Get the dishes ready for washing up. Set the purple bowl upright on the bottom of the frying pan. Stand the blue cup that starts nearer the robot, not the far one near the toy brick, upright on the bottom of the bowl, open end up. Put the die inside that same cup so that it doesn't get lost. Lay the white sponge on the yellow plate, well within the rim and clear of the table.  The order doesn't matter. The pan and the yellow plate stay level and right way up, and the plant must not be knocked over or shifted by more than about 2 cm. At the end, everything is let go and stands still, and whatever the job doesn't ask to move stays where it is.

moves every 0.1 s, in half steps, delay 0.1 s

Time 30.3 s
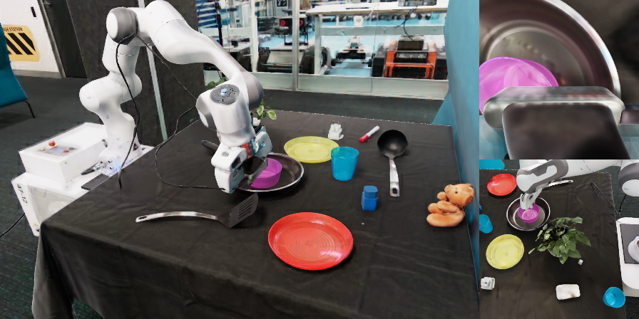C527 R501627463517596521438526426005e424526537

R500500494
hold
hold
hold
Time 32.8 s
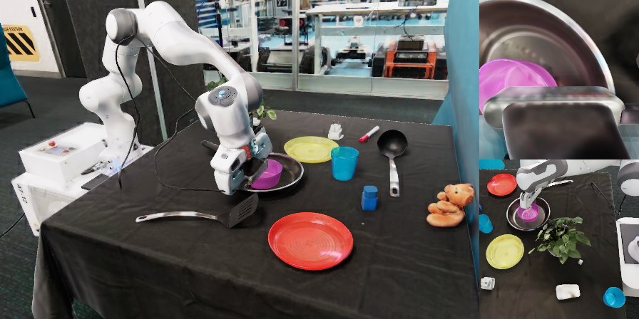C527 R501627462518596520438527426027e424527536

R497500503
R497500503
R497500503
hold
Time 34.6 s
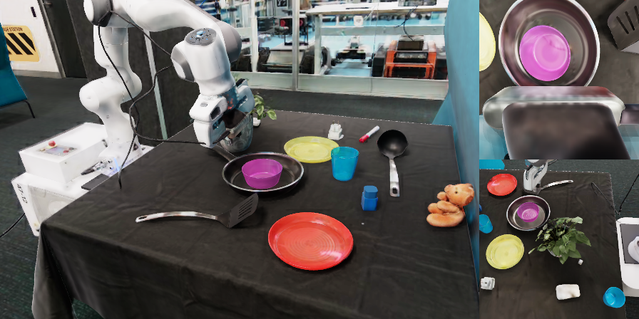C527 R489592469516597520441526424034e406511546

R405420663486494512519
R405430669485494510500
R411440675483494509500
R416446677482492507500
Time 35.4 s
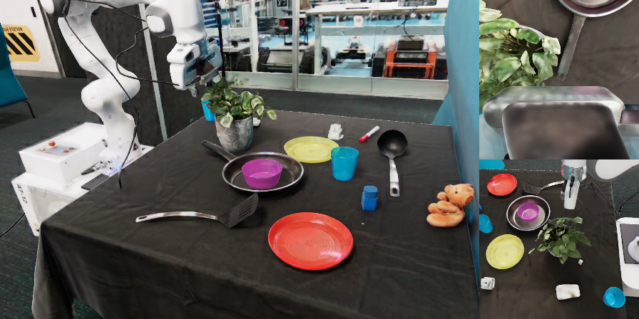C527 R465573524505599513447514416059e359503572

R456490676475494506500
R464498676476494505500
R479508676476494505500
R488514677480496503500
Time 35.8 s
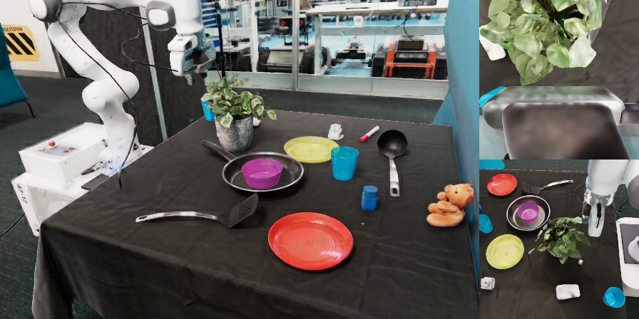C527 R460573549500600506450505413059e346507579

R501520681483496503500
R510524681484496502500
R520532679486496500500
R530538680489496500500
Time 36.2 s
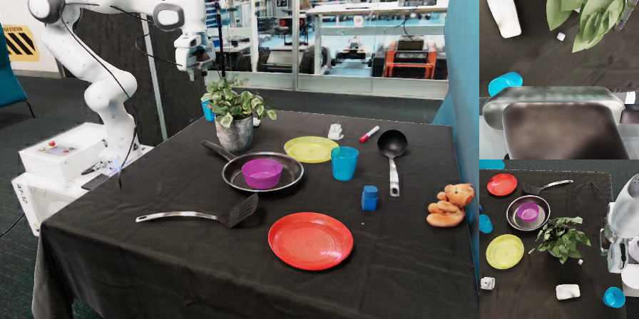C527 R457578576496600497454496411059e341510581

R539554679490496499500
R549568680493496502500
R555584669
R559594659499496504500
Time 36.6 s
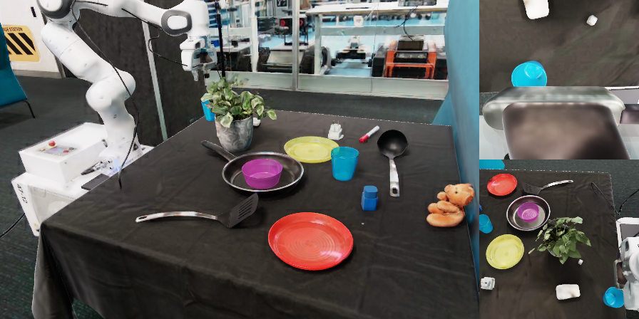C527 R457587601497599489456489411059e344508583

R557596626
R552594599506500503500
R545574565506500503500
R542556543
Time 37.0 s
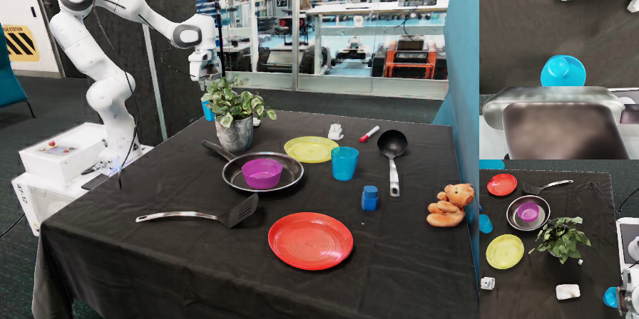C527 R460603618495599489457488410059e359504583

R539530526
R536510520
R533498520
R532492519498500493500
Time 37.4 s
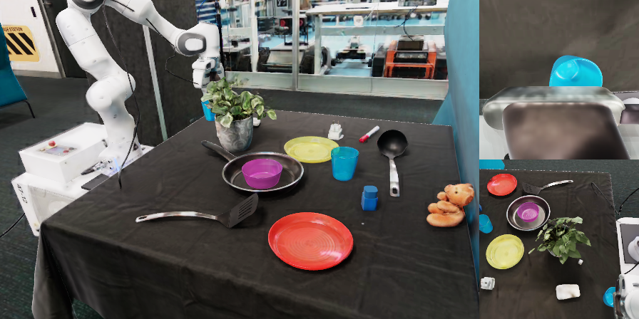C527 R461608618492599491457488410059e366503583

R530490521498500493500
R527492518
R520498514
R514502508
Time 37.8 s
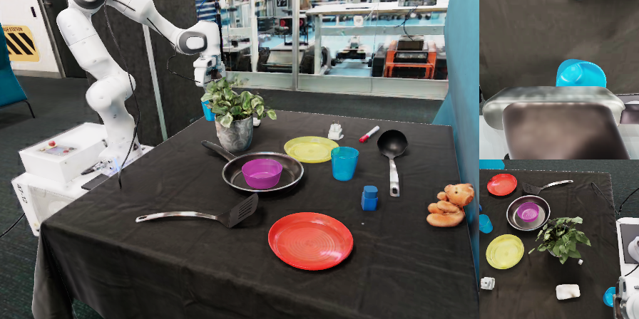C527 R464607620496599489457489410059e367503583

R506504503
hold
hold
R496498499
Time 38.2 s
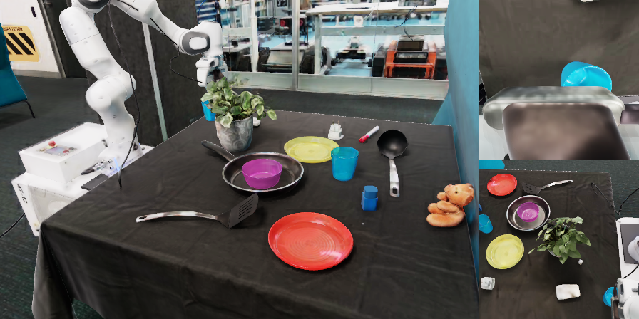C527 R465608621495599490457489410059e370502583

R497496497
R497496497
R497496497
R497496497
R497496497
R497496497
R497496497
R496496499
R496496499
R496496499
R496498499
R496500499
R496502499
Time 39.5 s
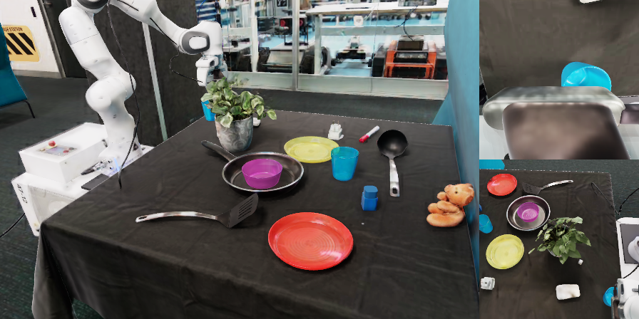C527 R465607621495599490457489410059e370502583

R494504497
R494504497
R496502499
hold
hold
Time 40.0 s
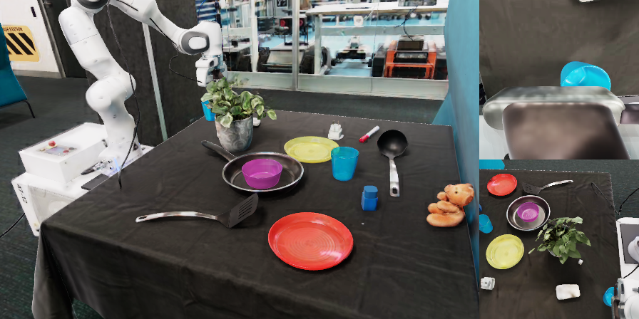C527 R465607621495599490457489410059e369502583

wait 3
R496508493
R491514486
R491530483
R494544486
R500548492
R503550497
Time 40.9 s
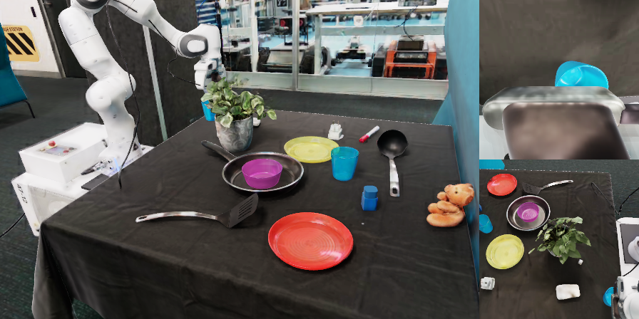C527 R463611618495599489456488411059e369502583

R506546503
R510542507
R512534508
R513528510
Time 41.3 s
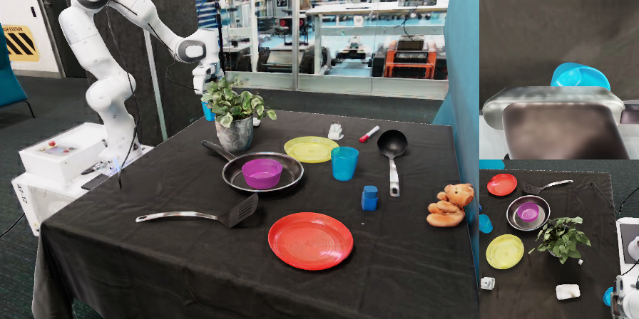C527 R462615618497599488457488411059e370502583

R514522508
R514520508
R514518508503498503460
R514518508503498503460
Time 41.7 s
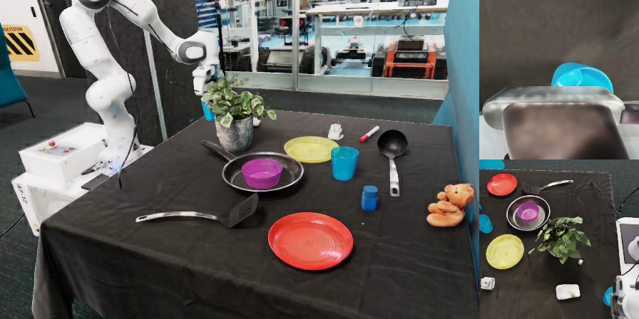C527 R462616618497599489457488411046e371502583

R513516507502500504460
R511512505503500506474
R510506507502500504489
R507500507
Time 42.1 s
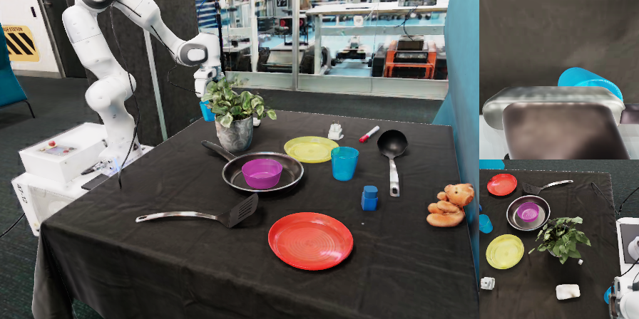C527 R463618618496599489457488410004e374502583

R503502506
R500500506
R499502504
hold
R500490503
R499478501
R499458501
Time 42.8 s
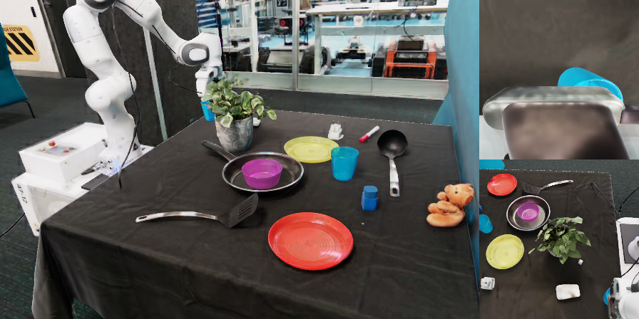C527 R464618619496599489458489410004e375502583

R497440500
R497434500
R496434496
R490446493
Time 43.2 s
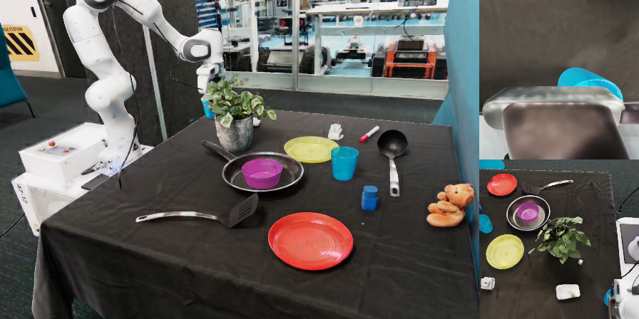C527 R465613620494599489458487410004e375502583

R486456492
R483464492
R483468492
R483470492
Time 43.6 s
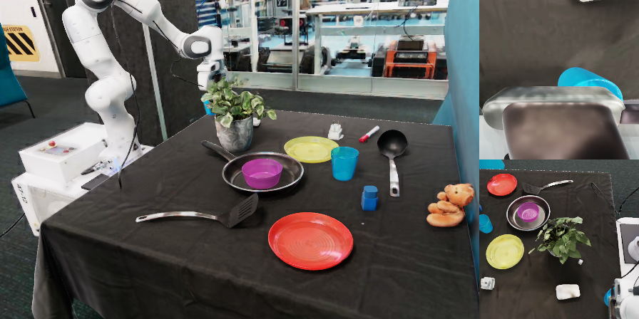C527 R466612620494599488457487411004e373502583

R483470492
R486472495
R489476495
R491484495
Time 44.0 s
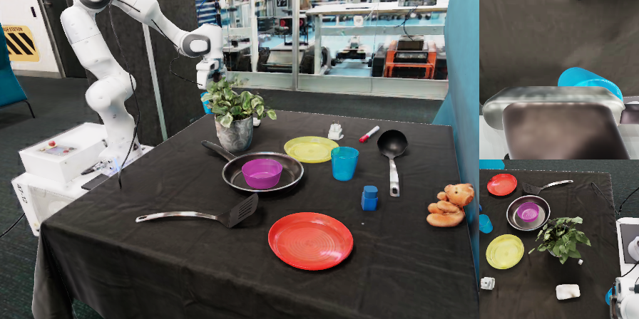C527 R464609619493599490458487410004e371502583

R494492494
R497500494
R500504497
R503504500
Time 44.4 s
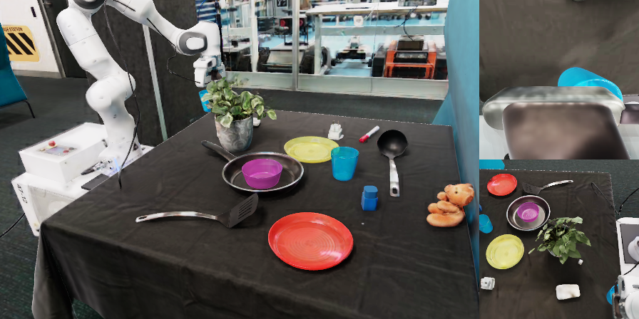C527 R463607619495599489458488410004e367503583

R506504503
R507504504
R507504504
R507504504
R507504504
R507504504
R506504503
R506504503
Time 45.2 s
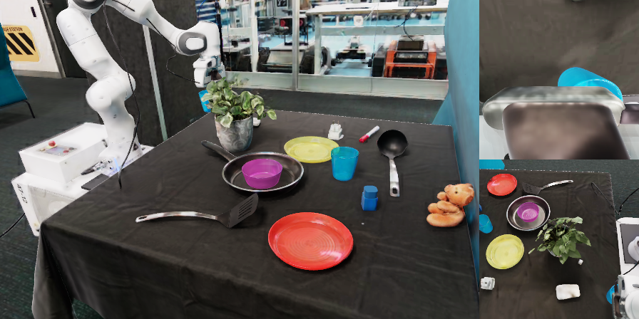C527 R463607618495599489457488410004e367503583

R504504504
R503504503
R504502501
hold
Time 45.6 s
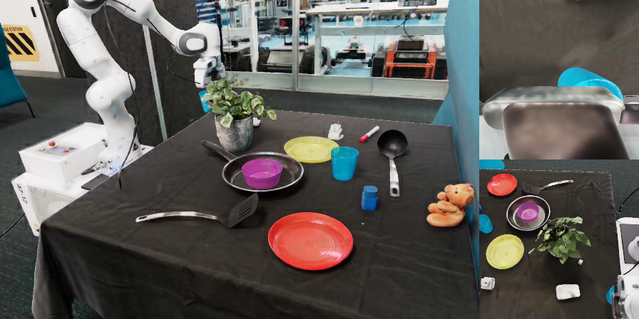C527 R463608619495599489458488410004e367502583

R504498501
R503496500
hold
hold
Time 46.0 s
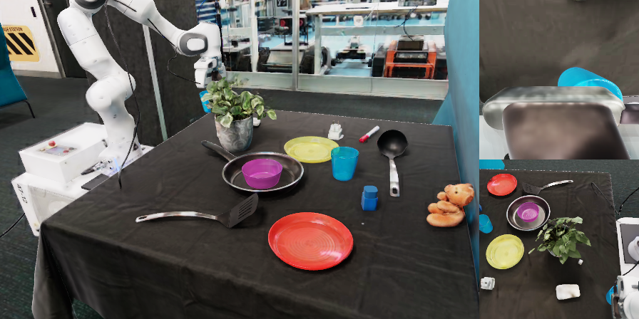C527 R464608619495599490458489410004e368502583

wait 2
R508486494
R518472487
R553456465
R584444442
R618442417
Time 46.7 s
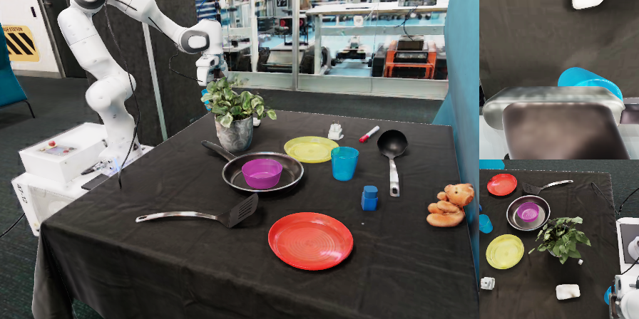C527 R468604617496599491457490410004e369502583

R642448401497500503497
R653460392
R659468389499502507497
R657474388499502507497
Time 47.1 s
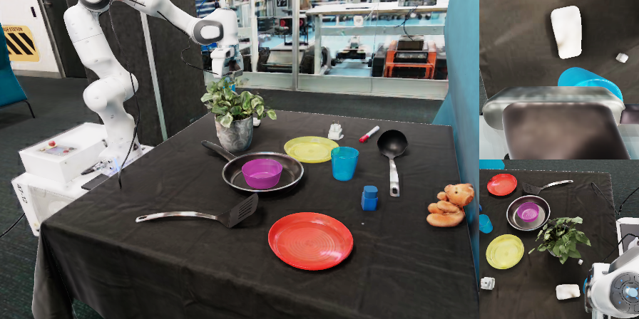C527 R487595601498600490456490411004e379502580

R654474385497502506497
R646474379
R637472374499502504497
R621472361
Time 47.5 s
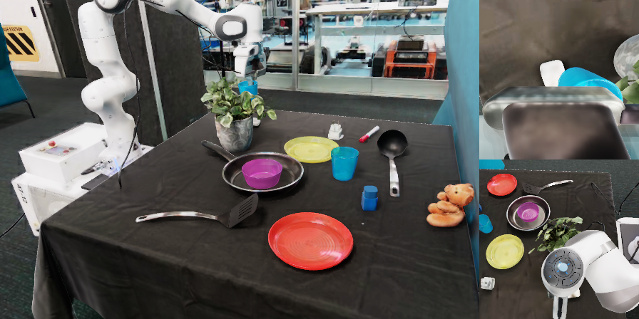C527 R509591582496600491454490412004e397504572

R610472350497502503497
R588476338
R571480333494502503497
R544486326
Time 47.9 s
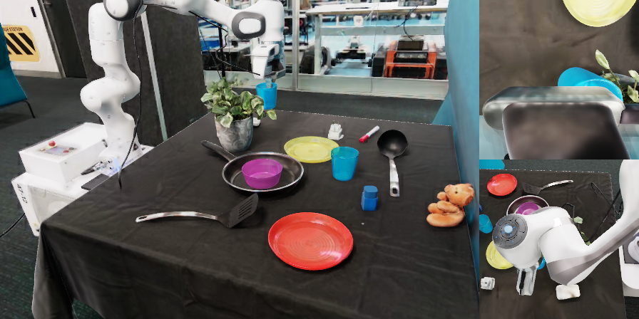C527 R524588557496600492452491412004e409508563

R524490324494502503497
R503496323
R486498323
R472506327496500502497
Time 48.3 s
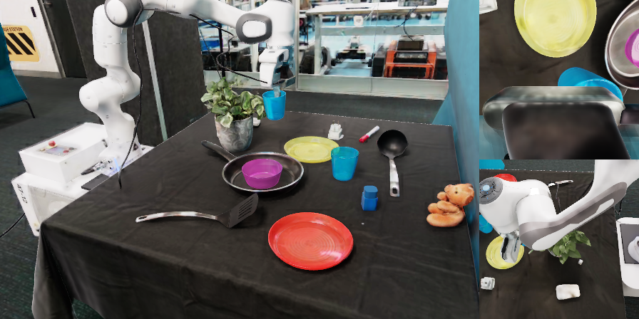C527 R527588528495600492451491414004e414512555

R464512330
R458524335496500502497
R457534337
R461554358497500500497
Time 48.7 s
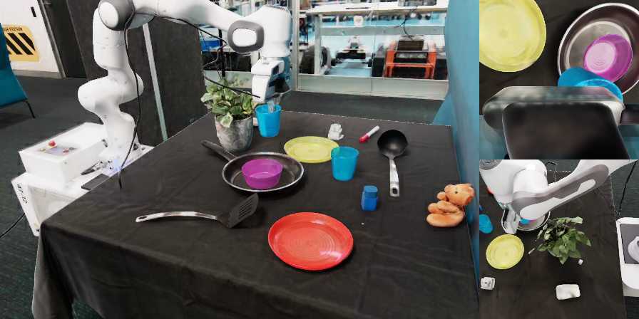C527 R519591500494599492450490414004e414514548

R467568375
R481582418
R495592453
R508584486
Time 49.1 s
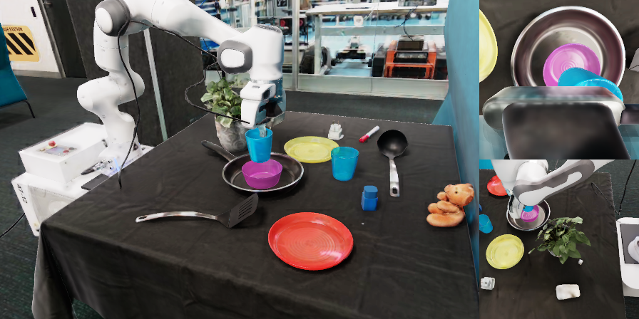C527 R512603479493599492448490415004e416518541

R510574504
R507554510496496499497
R503538511493498499497
R500524511493498499497
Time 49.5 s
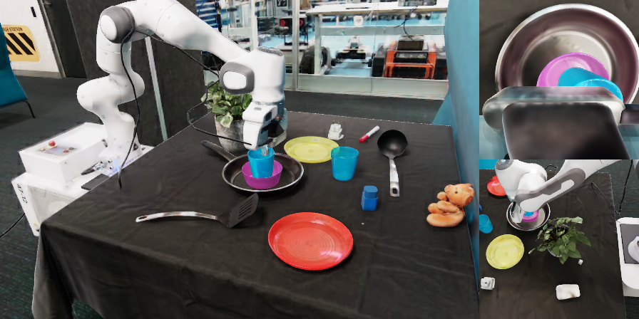C527 R513614478494600494449491415004e419521537

R500516511492498500497
R500508511492498500497
R500504511493498502497
R500504511494498500497
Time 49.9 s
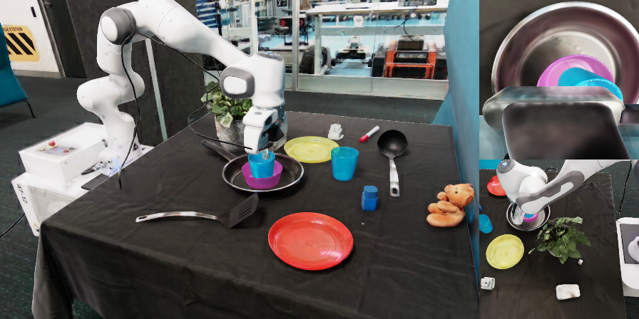C527 R513616478494600493449491414004e419522537

R500504511494500500497
R500504511494500500497
R500504511494500500497
R500504511494500500497
R497502511
R497502511
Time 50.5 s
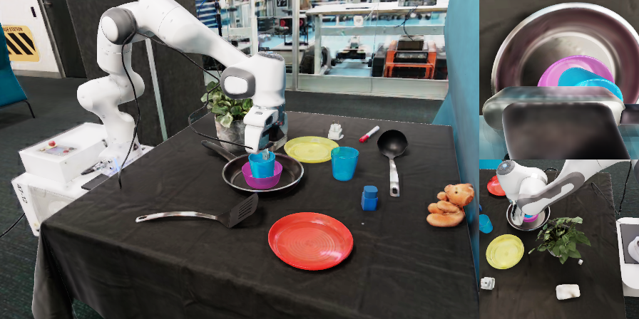C527 R513616478494599491450489414004e419522537

R496502510
R496502510
R496502510499500499525
R496502510499500499525
R495500509500500500517
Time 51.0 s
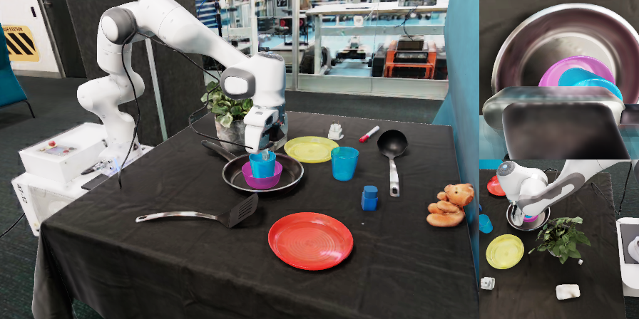C527 R513617478494599491450489414018e419522537

R496492504
R497486500
R499486499
R497488500
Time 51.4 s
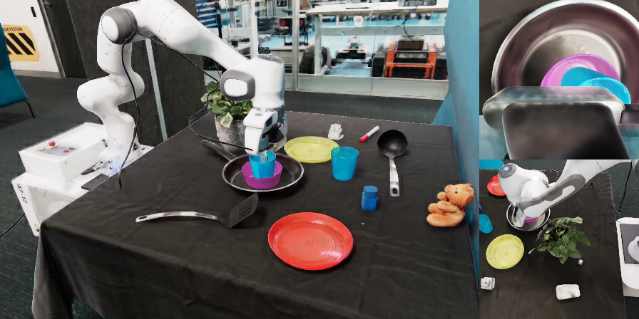C527 R513617479494599491450489414027e419522538

R499492501
R497496503
R497500503
R497502503
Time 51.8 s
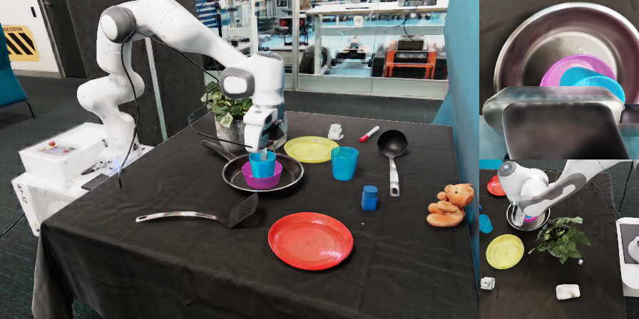C527 R513616479495599490450489414027e419521538

R497502503
hold
hold
hold
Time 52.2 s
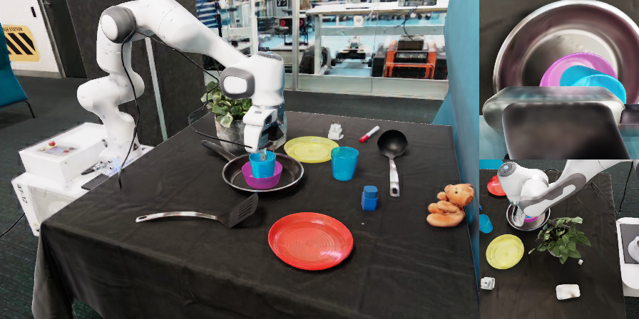C527 R513616479494599491450489414027e419521538

hold
R501484501
R503466503
R504426507499502499500
R509390511498504496500
R510350518497508489500
R512326525497510486500
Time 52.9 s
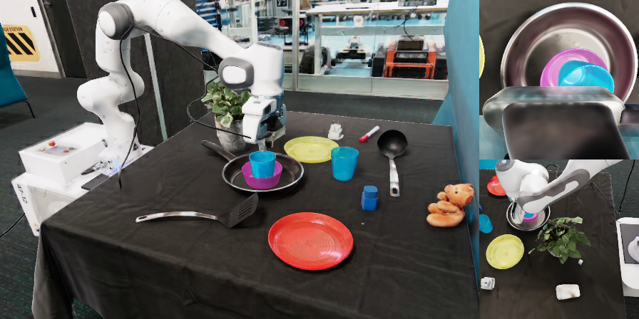C527 R513607480494599489449488415027e416518541

R504316540498512482500
R495318551497512480500
R480336570497514477535
R465354586497514477535
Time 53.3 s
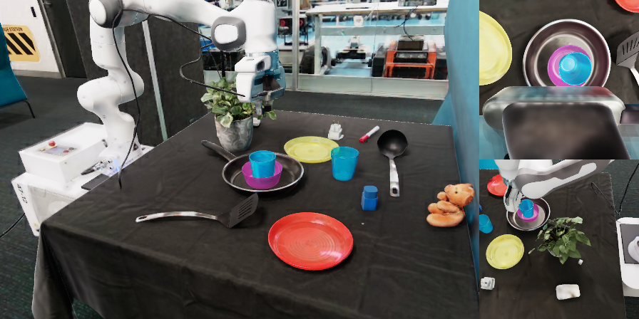C527 R513580485501599485443488419034e407511549

R442396610495514476521
R422430630494516478500
R406470648492516476500
R396498658489516473500
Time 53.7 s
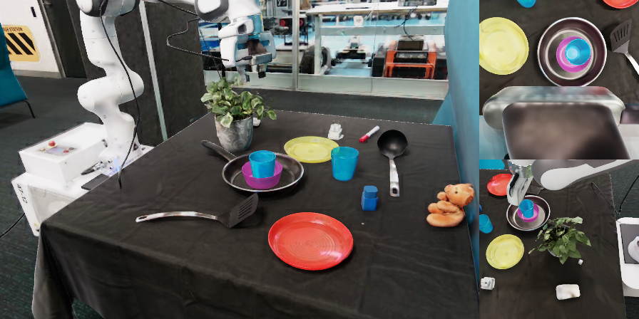C527 R504561502510598480435492425061e390503564

R390522661487516473500
R388532661485518472500
R388538658485518472500
R389538657484516473500
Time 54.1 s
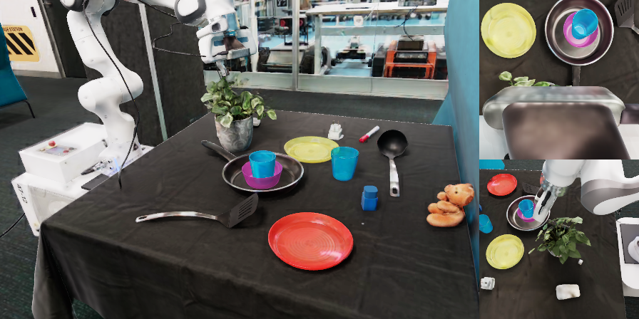C527 R491564522517595474428494431062e372502578

R393540655485514475500
R397542654485514475500
R403546648485512478500
R410550643487512479500
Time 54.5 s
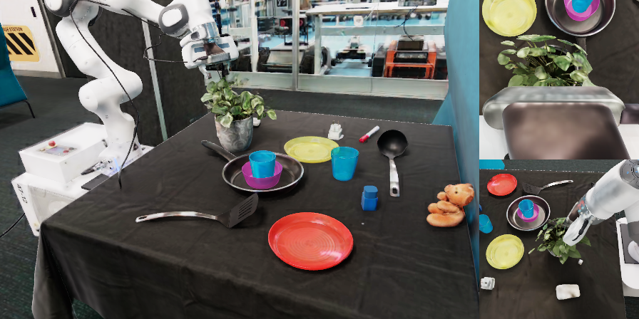C527 R476571546523591466422496438062e350509593

R426558623488508483500
R443562606490504485500
R473574569494502489500
R500582541496500490500
